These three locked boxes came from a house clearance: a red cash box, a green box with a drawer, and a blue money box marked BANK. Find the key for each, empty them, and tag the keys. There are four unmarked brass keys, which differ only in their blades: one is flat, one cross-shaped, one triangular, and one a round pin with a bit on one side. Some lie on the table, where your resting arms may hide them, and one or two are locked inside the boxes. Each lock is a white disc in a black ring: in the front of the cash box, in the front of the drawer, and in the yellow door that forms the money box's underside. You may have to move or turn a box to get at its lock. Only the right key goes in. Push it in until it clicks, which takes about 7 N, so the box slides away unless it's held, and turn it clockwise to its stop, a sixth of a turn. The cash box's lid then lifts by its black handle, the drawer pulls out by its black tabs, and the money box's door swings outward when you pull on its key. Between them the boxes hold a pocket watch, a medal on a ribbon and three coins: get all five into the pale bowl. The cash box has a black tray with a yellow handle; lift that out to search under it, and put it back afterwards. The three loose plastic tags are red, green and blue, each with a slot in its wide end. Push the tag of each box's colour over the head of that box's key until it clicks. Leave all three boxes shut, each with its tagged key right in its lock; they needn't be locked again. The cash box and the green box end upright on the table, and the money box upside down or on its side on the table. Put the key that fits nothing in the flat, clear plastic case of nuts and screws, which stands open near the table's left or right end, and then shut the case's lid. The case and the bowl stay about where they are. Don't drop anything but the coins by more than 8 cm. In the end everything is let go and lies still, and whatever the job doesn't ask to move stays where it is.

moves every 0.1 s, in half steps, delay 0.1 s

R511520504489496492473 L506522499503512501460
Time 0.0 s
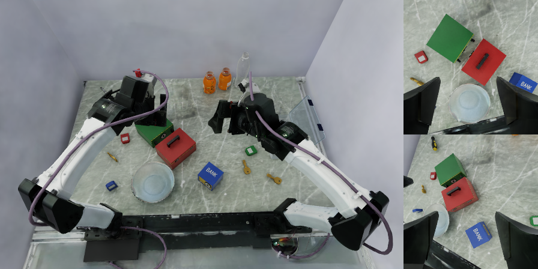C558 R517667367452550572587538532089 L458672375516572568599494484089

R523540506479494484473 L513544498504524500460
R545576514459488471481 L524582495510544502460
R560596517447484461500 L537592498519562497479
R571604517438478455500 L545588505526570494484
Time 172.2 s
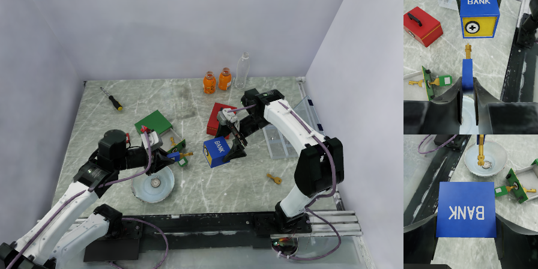C558 R514684347417541463463508592074 L478680339589530534538492408014

L526510503
L527504505501500497490
L523498511
L521498512
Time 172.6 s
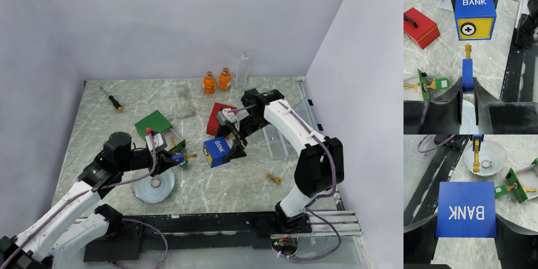C558 R514685347417541463463508592074 L482682339590529533537492407014

L521500512
L519500511
L519500511
L516498510
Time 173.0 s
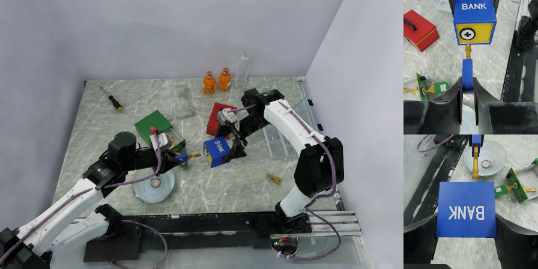C558 R514685347417541463463508592074 L485683340590529533537492407014

L516498510
L514496511
L513494509
L513494509
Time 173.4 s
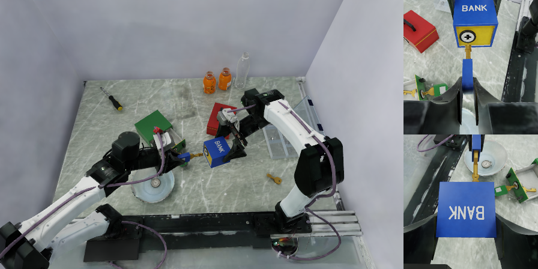C558 R514685347417541463463508592074 L486683340590529533537491408014

L513492509
L513490509
L512490510
L513486509
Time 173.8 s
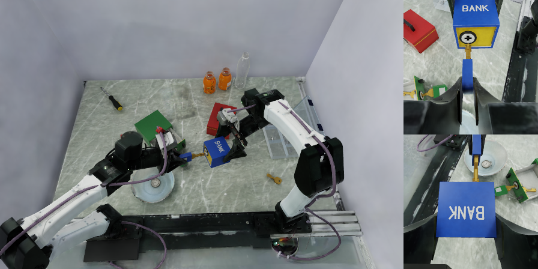C558 R514685347417541463463508592074 L488684341589530533537491408014

L512484510
L513482509
L512478510
L511474508505500496490
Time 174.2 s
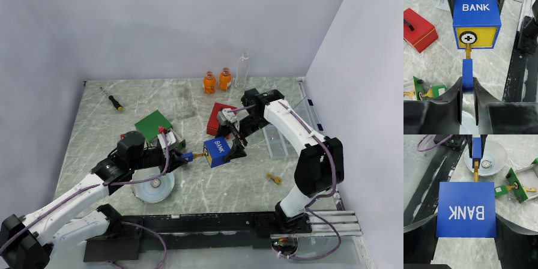C558 R515685347417542463463508592074 L489685341589531533538491408014

L511470508505500496490
L511466508506500495490
L511466508506500495490
L509466509506500495490
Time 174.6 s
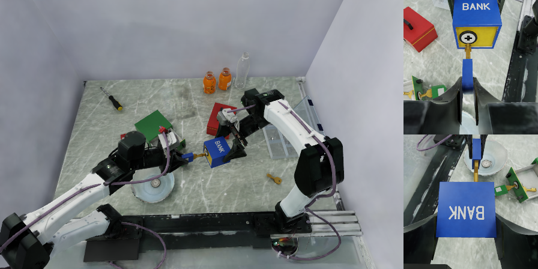C558 R515685347417542463463508592074 L489685341589531533538490408014

L509466509506500495490
L509466509506500495490
L509466509506500495490
L509466509506500495490
L508470507508500494490
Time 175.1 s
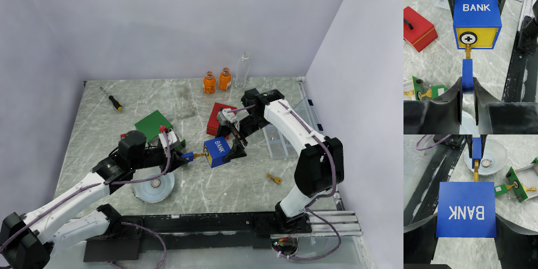C558 R515685348417542463463508593074 L489684342589531533538490408014

L506478504506500495490
L503492501
L501496502
hold
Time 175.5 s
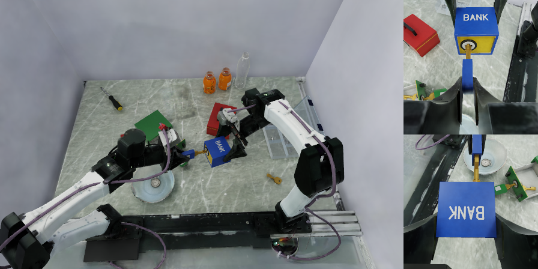C558 R515685348417542464463508593074 L490682342589529534538491408014

hold
hold
hold
hold
hold
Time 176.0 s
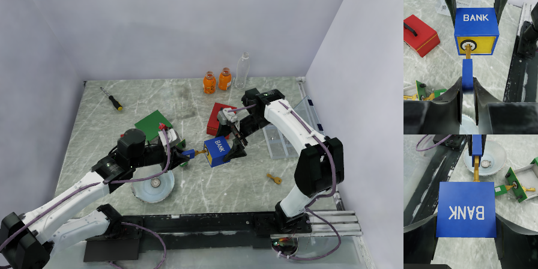C558 R515684348417541464463508593074 L490681342589529534538491408014

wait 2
L504502498502502495490
L504506500505502491490
L507508501507502488490
L506510499508502485490
R492502497 L528510506506502490490
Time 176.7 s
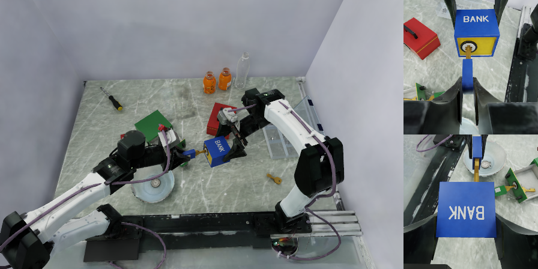C558 R515684348417541464463507593074 L491682343590524535538492408014

R483498493 L549510514503502496490
R480496492 L546506515
R481494489 L533496513
R486486489499498512490 L506478504506500495490
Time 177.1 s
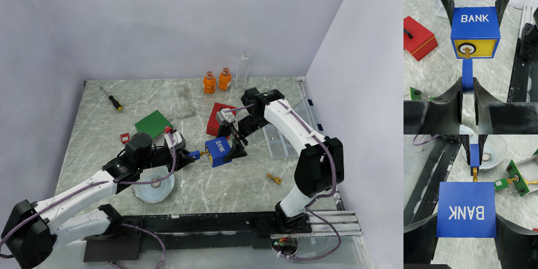C558 R516687349419547465466510594074 L495687344590526535538491408014

R492482488499496516490 L493474495508502494490
R492482488499496516490 L495476494508502494490
R490482489499496516490 L495478494506502495490
R493488490499496512490 L499484494505504496490
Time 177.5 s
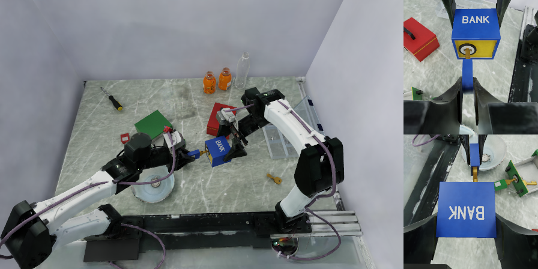C558 R515686349418545465465509593074 L494685344590524536538492408014

R493490490500496509490 L499490494503504496490
R494490492499496507490 L501490493503504496490
R494490492499498507490 L500490496503504496490
R494492492499498507490 L500490496
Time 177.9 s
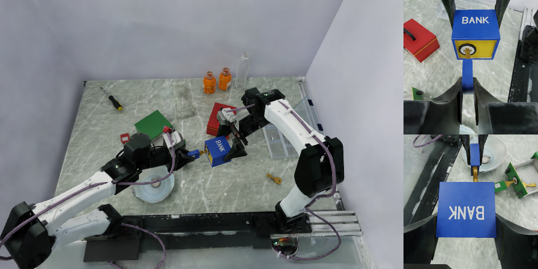C558 R515686348418544465464508593074 L494685344591524535538492408014

R495492494498498505490 L501492497
R495494494 L501494497
R496496495 L504496498
R496496495 L503496501
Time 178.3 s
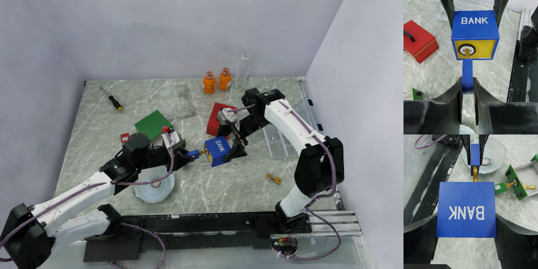C558 R515685348417543464464508593074 L494684343591523534537492407014

R496496495 L503498501
R496496497
R496496497
R496496497
R496496497
R495496498
R495496498
R495496498
R495496498 L503498501515500504490
R495496498 L503498501527502509490
R495496498 L502500504549502518490
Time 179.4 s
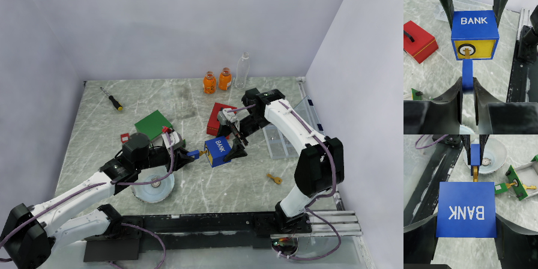C558 R515685348417543464464508593074 L494684343591523534536494407014

R496498497 L503502505566502525490
R496498497 L503502505580502532490
R496498500 L502502508588502535490
R496498500 L501502511591504535490
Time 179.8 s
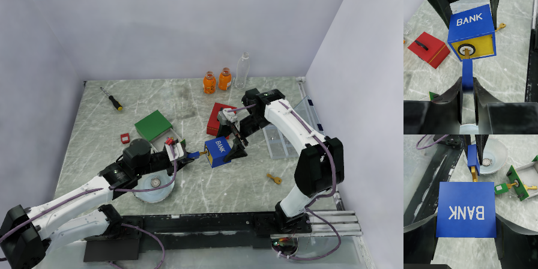C558 R515685347417542463464509593074 L494684342589522539533527409014

R495498503 L501502511594504536490
R495498503 L501502511589504536490
R495498503 L500502509587504535490
R495498503 L502502508576502532490
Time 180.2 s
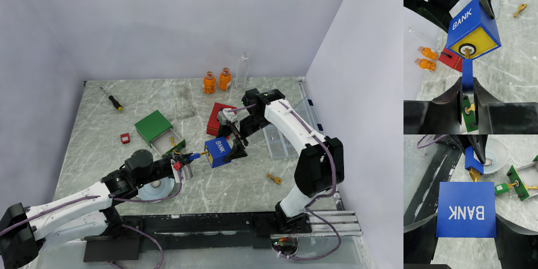C558 R515685347417542463464509593074 L494684343587519545523565427014

R495498503 L501502506568502529490
R495498503 L503502505554502523490
R495498503 L503502505543502519490
R495498503 L502502504529502514490
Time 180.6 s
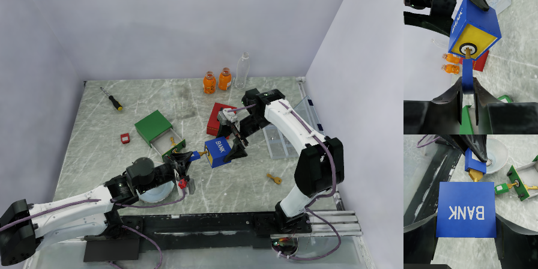C558 R515685347417542463464509593074 L494684343586516548516582445014

R496500502 L502504504519500511490
R496498500 L504504503512500507490
L504504500507500505490
L506506499507502505490
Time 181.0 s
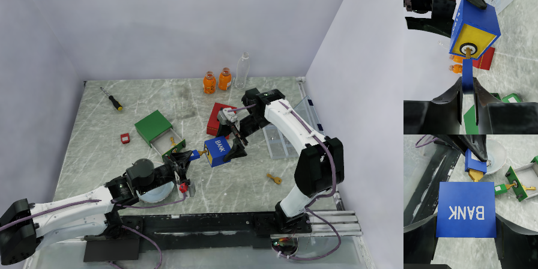C558 R515685348417542464464508593074 L493684344586515549513587452014

L505506497504502505490
L505506497504502505490
L505506497504502505490
L505506497504502505490
L505506497504502505490
L505506497504502505490
L505506497504502505490
L505506497504502505490
L505506497504502505490
L505506497504502505490
R501500497500506500490 L503504496496496500490
R503500496500510500490 L498498496486490494490
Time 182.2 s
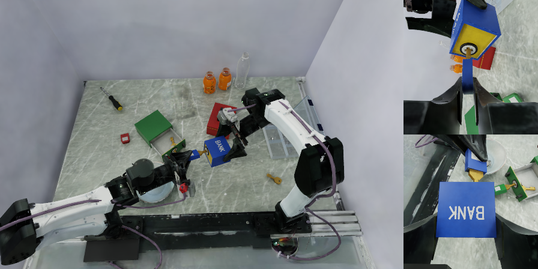C558 R515685348417542464464508593074 L493684344586515550513587453014

R505500493497518499490 L498498492487484495490
R510500493498524496490 L496500488487480497490
R513502494497532495490 L496502487492474502490
R513504500499538494490 L493504490494468505490
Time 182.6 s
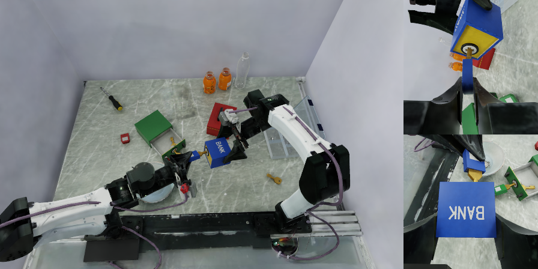C558 R515684345414541470471509595074 L494683341583513554519585450014

R517508507498544492490 L489504492495462509490
R518508514497550490490 L487504495496458511490
R518510518495554489490 L486506498497454513490
R517512521492558488490 L485508496497452513490
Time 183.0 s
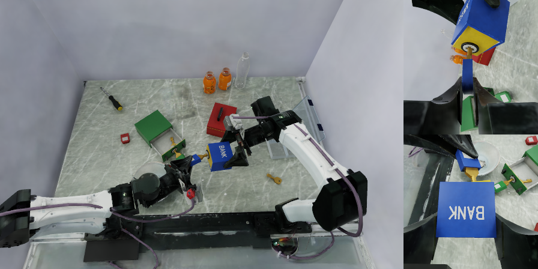C558 R517683342410541484486508599074 L494682338575513565526585453014

R515510522492560488490 L485506496497450513490
R512510521493560490490 L485504496497450513490
R510510520493560490490 L487504495497454513490
R510510520492558493490 L488502493498456510490
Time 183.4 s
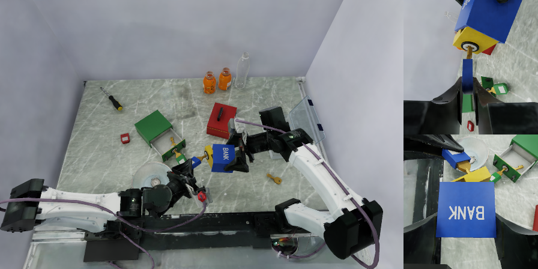C558 R519683340410544503508509599074 L494682336561515578532585459014

R508510521492556493490 L488502493498460510490
R508510521491552495490 L490502494500464509490
R506510522494546496490 L493502495500470509490
R506512522494542496490 L496500495500474509490
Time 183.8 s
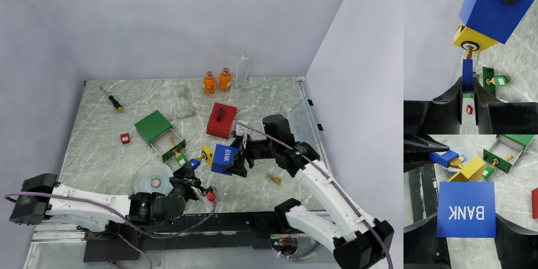C558 R520683339413547518525509596074 L493682334548516587537586464013

R504512522495534498490 L495500498500482509490
R503512525495526498490 L496500500499488507490
R503514525496520500490 L496502500499492507490
R503514525496518500490 L497502499500494509490
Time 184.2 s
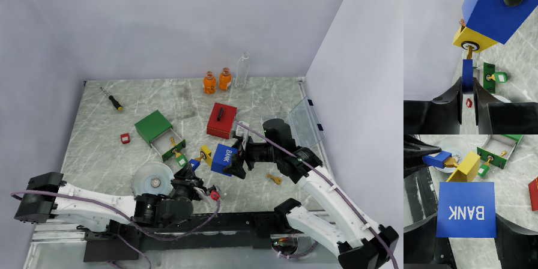C558 R520683339415548523532510594074 L493682334543516589539586466013

R503512525496518500490 L497500499500494509490
R503512523496516500490 L497502499500496509490
R504512522497516499490 L497502499501498506490
R503512521497514499490 L499502498501500506490
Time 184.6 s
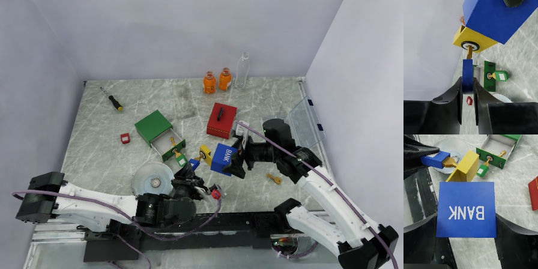C558 R520683339415547524533511594074 L493682334540517590539586467014

R503510521499514498490
R505508520499512498490
R506504517501512497490
R508504516501510497490 L504500498
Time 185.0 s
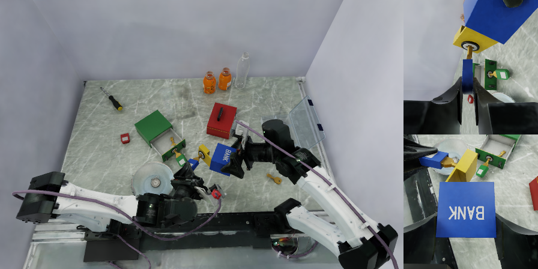C558 R520683340415547525535513593074 L492682334539517591538587468014

R509502513503508496490 L504500498
R506504513505504496490 L504502498
R507502510505502497490 L504502498
R504502509505502497490 L504502498
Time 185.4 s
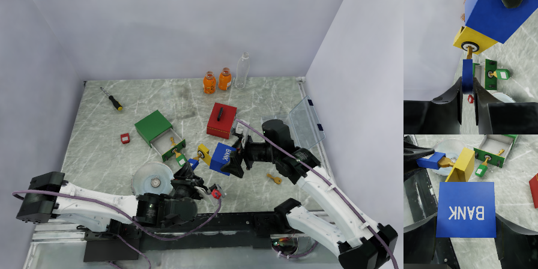C558 R520684340416547527537514592074 L492682334539517591538587468014

R504500507505500497490 L504502498
R504502507 L504502498
R503500505 L504502498
R503500505 L504502498
R502500504 L504502498
